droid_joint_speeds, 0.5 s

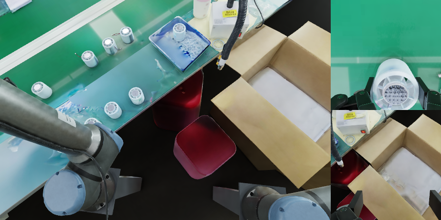R joints -73 -55 -111 -76 82 14, 379 -370 425, 48 -1 -88, 0 -100 1, 87. L joints -22 -108 -114 -49 90 23, 317 740 49, 0 0 -100, 70 -71 0, 57. Camera 69 2 763, 33 9 -94, 11 -99 -6

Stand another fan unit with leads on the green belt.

[0.00, 0.00, 0.00, 0.00, 0.00, 0.00, 0.00, 0.00, 0.00, 0.00, 0.00, 0.00, 0.00, 0.12]
